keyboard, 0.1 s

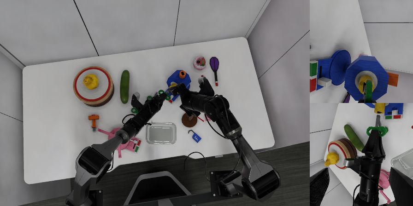R 86 956 289, -49 78 39, 53 61 -59, 77. L 38 1123 345, 60 35 72, 22 -94 27, 6. Camera 1257, 0 96 27, 100 0 0

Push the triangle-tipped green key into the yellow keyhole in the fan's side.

L> d1 w1 x6
